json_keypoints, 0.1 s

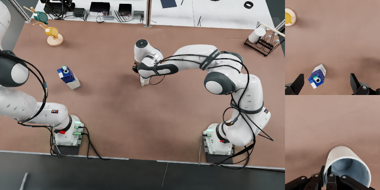R 405 39 85, 0 0 -100, -15 -99 0, 10. L 533 477 517, 4 1 -100, 4 -100 -1, 89. Camera -175 4 1117, 37 1 -93, 6 -100 1
{"right": {"points": [405.3, 39.2, 204.6, 407.7, 54.2, 84.6, 403.1, 24.5, 84.5]}, "left": {"points": [528.8, 475.7, 637.3, 535.1, 422.6, 516.9, 531.2, 531.1, 517.8]}}

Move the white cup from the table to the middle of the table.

{"right": {"points": [404.3, 36.6, 202.1, 408.9, 66.3, 82.1, 399.7, 7.2, 82.1]}}
